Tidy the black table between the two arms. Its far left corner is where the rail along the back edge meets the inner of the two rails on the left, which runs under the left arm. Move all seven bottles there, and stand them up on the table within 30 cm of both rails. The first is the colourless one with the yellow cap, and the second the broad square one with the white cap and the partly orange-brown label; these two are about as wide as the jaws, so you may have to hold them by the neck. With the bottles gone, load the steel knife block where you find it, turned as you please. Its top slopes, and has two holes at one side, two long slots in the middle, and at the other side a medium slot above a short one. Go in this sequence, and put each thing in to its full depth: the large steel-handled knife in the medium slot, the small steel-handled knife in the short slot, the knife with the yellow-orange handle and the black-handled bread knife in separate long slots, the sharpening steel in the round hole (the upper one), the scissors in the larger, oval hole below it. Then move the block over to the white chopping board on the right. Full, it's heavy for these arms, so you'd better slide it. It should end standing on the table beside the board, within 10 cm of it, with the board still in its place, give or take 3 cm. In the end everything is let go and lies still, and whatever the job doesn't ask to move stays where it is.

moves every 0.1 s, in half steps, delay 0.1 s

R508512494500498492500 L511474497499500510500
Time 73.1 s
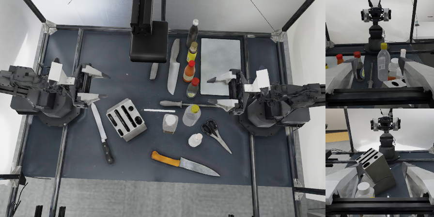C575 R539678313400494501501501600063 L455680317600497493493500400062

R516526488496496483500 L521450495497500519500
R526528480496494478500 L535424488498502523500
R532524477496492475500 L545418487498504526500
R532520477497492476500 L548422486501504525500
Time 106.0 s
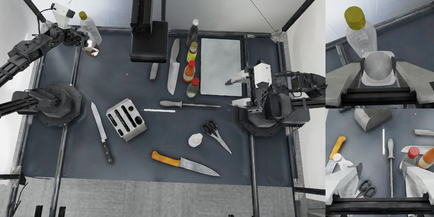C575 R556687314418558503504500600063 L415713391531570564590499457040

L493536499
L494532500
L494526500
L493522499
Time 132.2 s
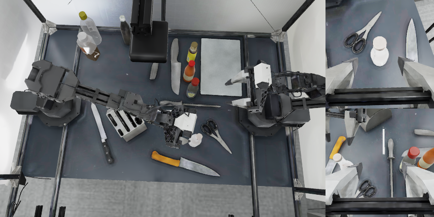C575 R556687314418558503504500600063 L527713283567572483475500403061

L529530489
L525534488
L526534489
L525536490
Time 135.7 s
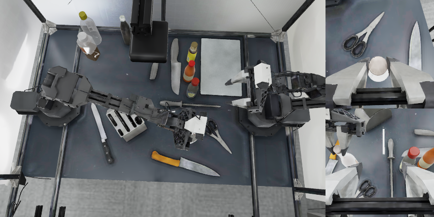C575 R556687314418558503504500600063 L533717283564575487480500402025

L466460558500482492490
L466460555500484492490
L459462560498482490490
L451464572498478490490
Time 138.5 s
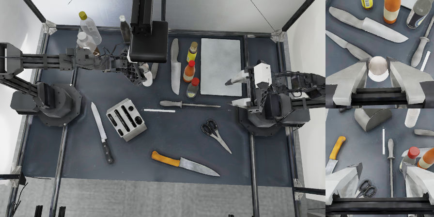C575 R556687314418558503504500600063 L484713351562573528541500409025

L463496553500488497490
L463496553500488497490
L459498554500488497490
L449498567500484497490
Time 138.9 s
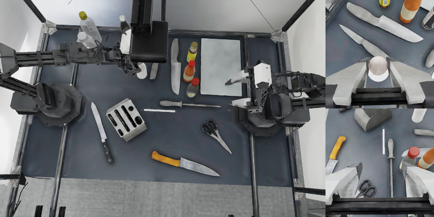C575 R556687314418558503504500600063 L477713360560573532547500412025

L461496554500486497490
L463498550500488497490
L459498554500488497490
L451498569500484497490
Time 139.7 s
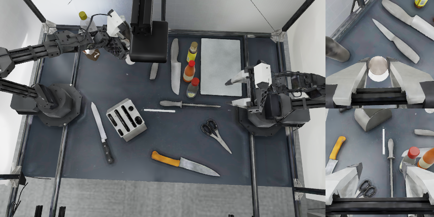C575 R556687314418558503504500600063 L464713378555573540559500419025

L465500547501486496490
L479514529500492497490
L487526518500494497490
L488534516
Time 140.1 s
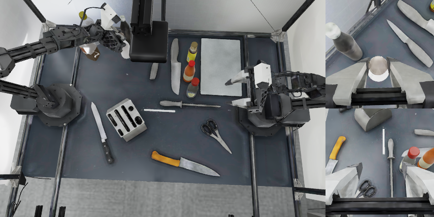C575 R556687314418558503504500600063 L458714387553572545565500424025

L489532515
L493530510
L495530506
L497528503
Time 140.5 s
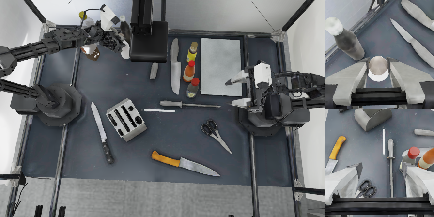C575 R556687314418558503504500600063 L457717388553572545566500425025

L496528504
L496528504
L497526503
L496522504
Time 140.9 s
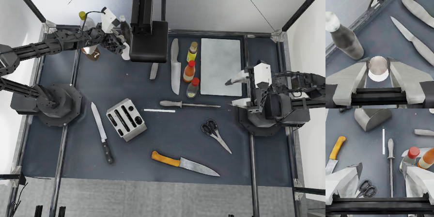C575 R556687314418558503504500600063 L457721388553572545566500425025

L497516503
L497510503
L496508504
L494510503
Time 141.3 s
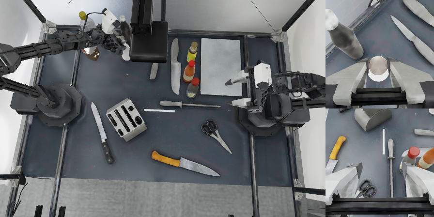C575 R556687314418558503504500600063 L457722388553572545566500425025

L494510503
L497508503
L499504501
hold
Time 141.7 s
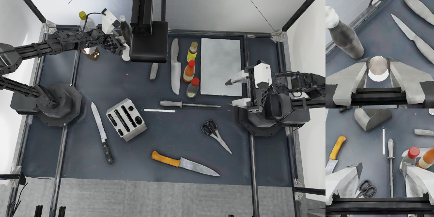C575 R556687314418558503504500600063 L457723389552572545566499425025

hold
hold
L500500500500500500537
L499500501500500500537
L500500500500500500531
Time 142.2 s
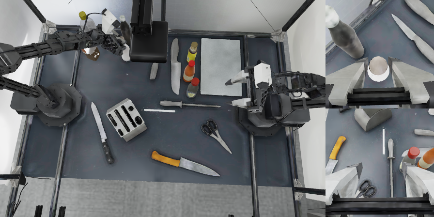C575 R556687314418558503504500600063 L457723389552572545566499425031

L500500500499500501511
hold
hold
hold
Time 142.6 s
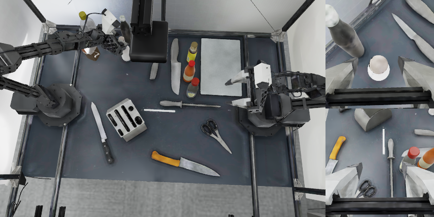C575 R556687314418558503504500600063 L456723389552573545566499425061

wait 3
L491476492
L479456481
L474438469
L473432462
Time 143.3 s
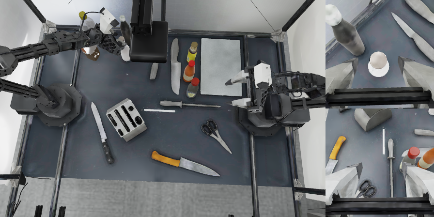C575 R556687314418558503504500600063 L454719387552573545566499425061

L508454453500508500500
L544476446500516500500
L564486447501518501500
L570492450501518501500
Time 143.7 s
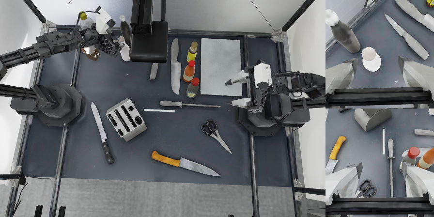C575 R556687314418558503504500600063 L456712380553573543564499423061

L573498453501518501500
L577500451501518501500
L556500462500514500500
L558498461503514500500
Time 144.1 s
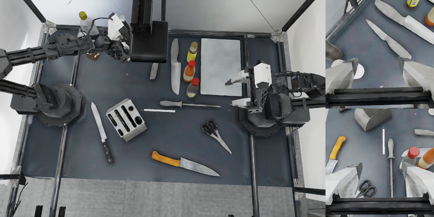C575 R556687314418558503504500600063 L467712373557573538557499418061

L562500459500512500500
L575498447503516500500
L558498458503512500500
L555498458503512500500
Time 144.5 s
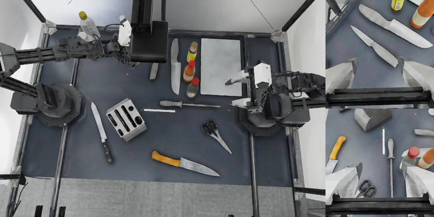C575 R556687314418558503504500600063 L478712366559573535552499414061

L560496455503512500500
L571496446503514500500
L553496454503512500500
L553496456503510500500
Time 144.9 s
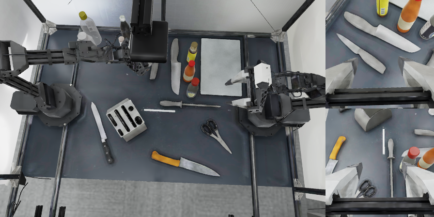C575 R556687314418558503504500600063 L487712359561572532547500411061

L559492453501510499500
L570492444501512499500
L552492455501510499500
L553492454501510499500
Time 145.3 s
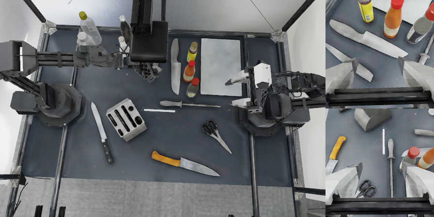C575 R556687314418558503504500600063 L496711354563572530543500410061

L560490452501510499500
L570488444500510500500
L552490455501508501500
L552486455500508500500
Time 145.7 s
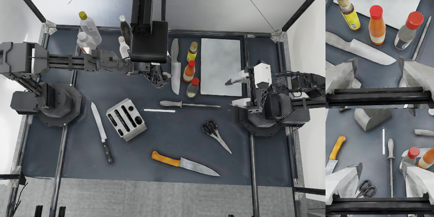C575 R556687314418558503504500600063 L506711347564572527539501408061

L556484456500508500500
L556484454499508499500
L547486454501508499500
L531488466501506499500
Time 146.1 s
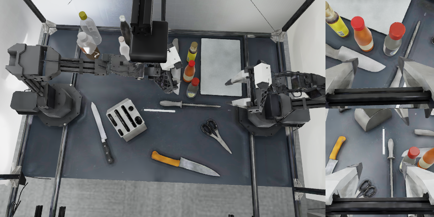C575 R556687314418558503504500600063 L516710340564573524535500406061

L527490476
L526496483
L523498486
L521498486
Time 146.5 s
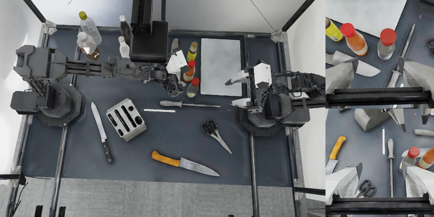C575 R556687314418558503504500600063 L521711338564573524534501406061

L519496485500504497500
L519494485
L518494486
L518492486
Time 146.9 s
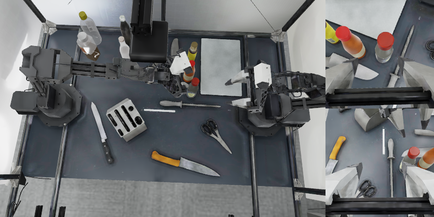C575 R556687314418558503504500600063 L523713337564573524534500406061

L512492487
L508488485501506499500
L505486486501506499500
L504486487
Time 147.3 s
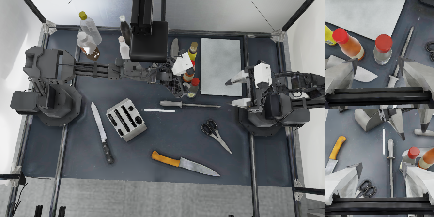C575 R556687314418558503504500600063 L525713337564573523534500406061

L502484489
L501488490
L501488490
L501488493
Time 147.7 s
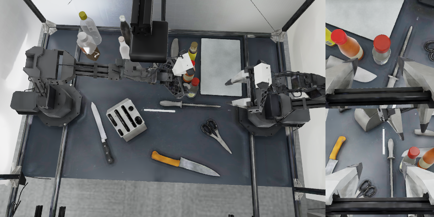C575 R556687314418558503504500600063 L525713336564573522533500405061

L501490496
L500492500
L499492501
L499494501
L499492501
L500492500
L499494501
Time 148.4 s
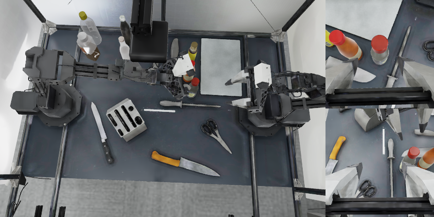C575 R556687314418558503503500600063 L525712335565573522532501405061

hold
hold
hold
hold
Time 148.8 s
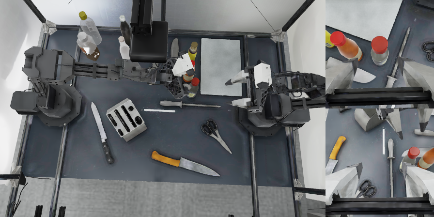C575 R556687314418558503503500600063 L526712335565572522532500405061

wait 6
L517516502
L531534507
L533534506
L533538508
L532536510
L532536513500498500500
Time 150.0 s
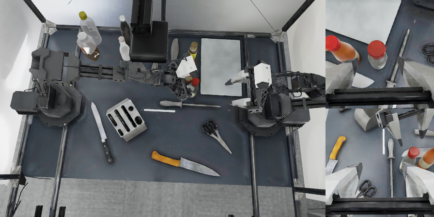C575 R556687314418558503503500600063 L530716335566572522531500405061

L525528514
L521522516
L519522515
L519522515
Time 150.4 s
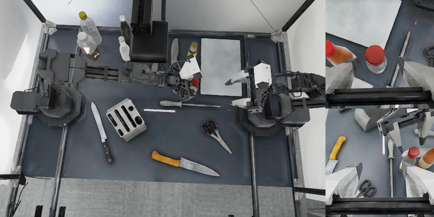C575 R556687314418558503503500600063 L533719336566572522531501405061

L519524515
L518524516
L518524516
L513518512
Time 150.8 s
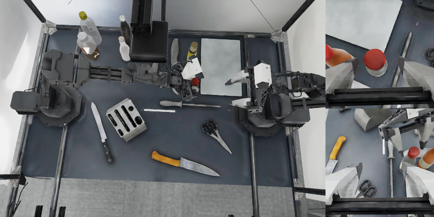C575 R556687314418558503503500600063 L535721337566572522531501405061

L510512509
L508510510
L508510510
L506512511
L506512511500498500460
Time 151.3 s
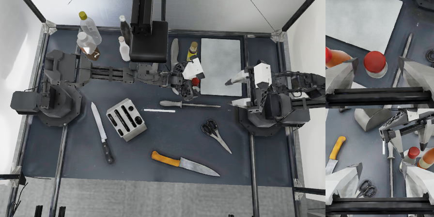C575 R556687314418558503503500600063 L536722337566572522531501405061

L503508508500498500460
L503502506500500500460
L501504501500500500470
L501502499500500500470
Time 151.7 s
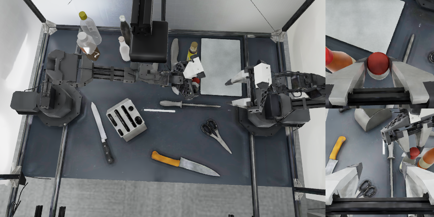C575 R556687314418558503503500600063 L536723338566572522532500405031

L500502500500500500470
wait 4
L500476500
L500454500
L486426503
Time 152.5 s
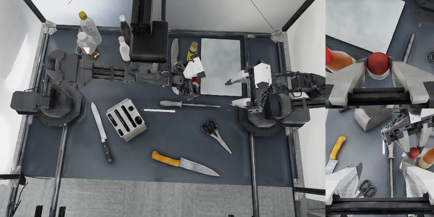C575 R556687314418558503503500600063 L536723338565573522532501405031

L472402510500498497490
L448408515498494493490
L430426523501490490490
L415458525501488493490
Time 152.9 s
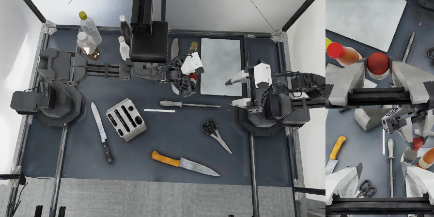C575 R556687314418558503503500600063 L531715340563574523534501406031

L440472518501492496490
L440474518503496494490
L432476522501496496490
L419476526500494494490
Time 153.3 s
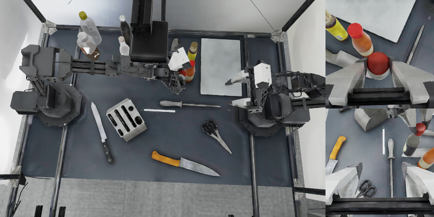C575 R556687314418558503503500600063 L520714343562574527538501408031

L442478523500494494490
L440480521501496496490
L430484520
L418484528
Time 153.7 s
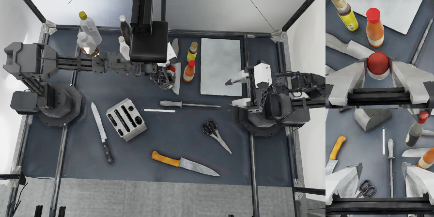C575 R556687314418558503503500600063 L509713347562574528541501409031

L442486523
L440488521501498496490
L431490519
L419490526500498497490
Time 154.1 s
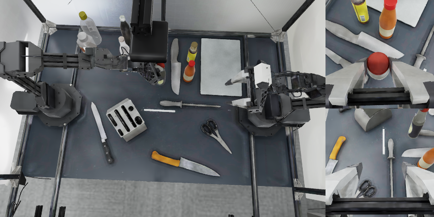C575 R556687314418558503503500600063 L498713351562573529542501409031

L442492523
L440494521
L433498517501498499490
L420498525
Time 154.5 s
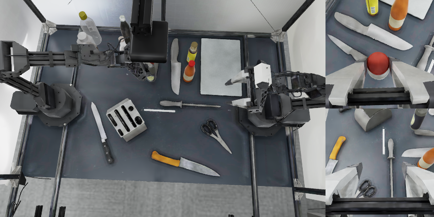C575 R556687314418558503503500600063 L487712355562573530543500410031

L441498520
L441500520
L433502520499498499490
L422502526
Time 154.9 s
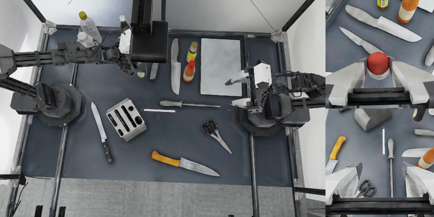C575 R556687314418558503503500600063 L476712360562572531544501410031

L443502518
L443504518496490499490
L438506517497488500490
L432506522500488500490
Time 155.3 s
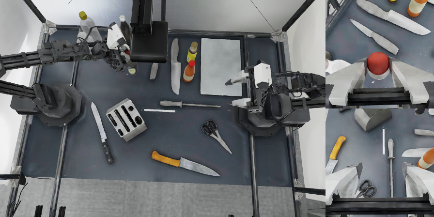C575 R556687314418558503503500600063 L466711364561572533547500412031

L450508516500492500490
L469524507499494501490
L482536502
L483542501
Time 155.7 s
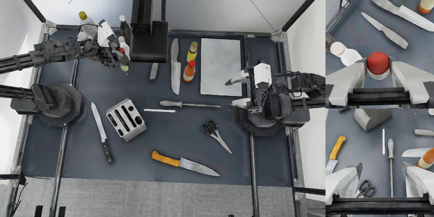C575 R556687314418558503503500600063 L458712367560572536551500414031

L486536503
L492534500
L496534499
L497534497
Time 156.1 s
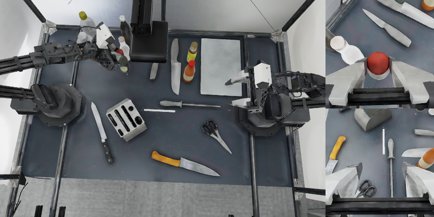C575 R556687314418558503503500600063 L456716368560571537552500414031

L497534497
L496534496
L497534497
L497528497
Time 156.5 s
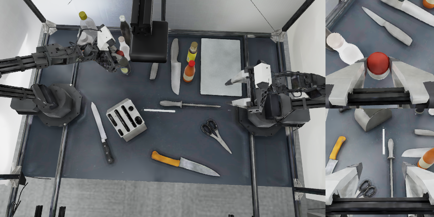C575 R556687314418558503503500600063 L456719367560571537552500414031

L497522497
L494518497
L496516496
L494518497
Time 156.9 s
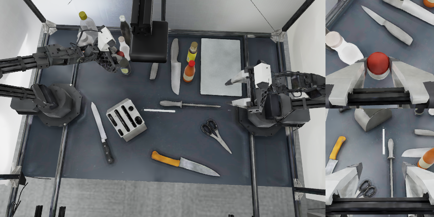C575 R556687314418558503503500600063 L456720367560571537552500414031

L497516497
L496514499
L499508499
L499506499
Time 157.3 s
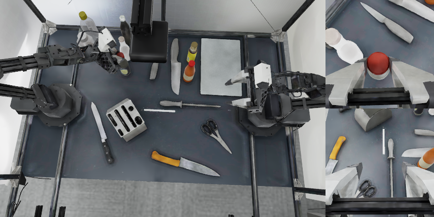C575 R556687314418558503503500600063 L456722367559572536552500414031

hold
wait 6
L500498500500498500532
L500498500500498500532
L500500500500500500527
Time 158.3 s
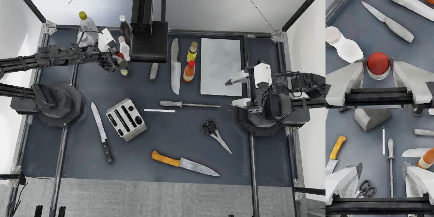C575 R556687314418558503503500600063 L456722367559572536553500415044

L503500497500502500508
hold
hold
hold
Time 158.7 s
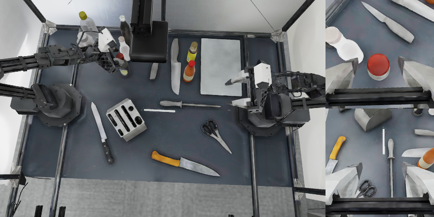C575 R556687314418558503503500600063 L456722367559572536552500415061

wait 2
L487480494
L474462484
L468442479
L469434475501502499500
L515454481500510497500
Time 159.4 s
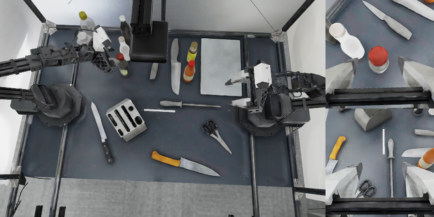C575 R556687314418558503503500600063 L452717365559573536552500415061

L556476489500516497500
L569492495499518499500
L575498495500516500500
L582496496501512499500
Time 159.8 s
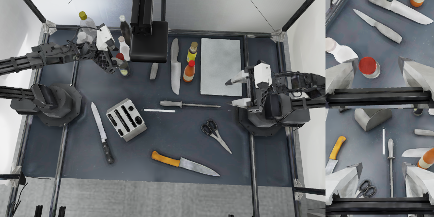C575 R556687314418558503503500600063 L459713363562573530545500411061

L589496494501512499500
L562494494501508499500
L561492496
L571490494501504499500
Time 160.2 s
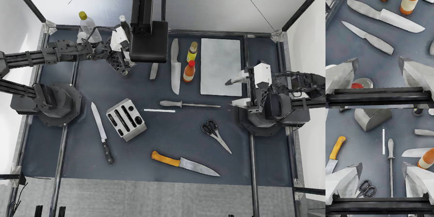C575 R556687314418558503503500600063 L470713361563573527539500408061

L585490490504506498500
L561490493504506498500
L561488493504506498500
L569488495
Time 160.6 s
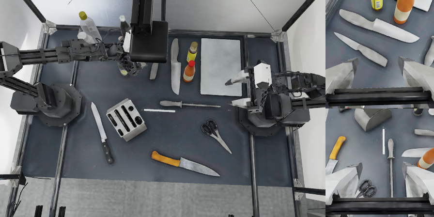C575 R556687314418558503503500600063 L482713360564573526537501407061

L585486490501506499500
L559488492
L561484493500506497500
L569482495500506497500
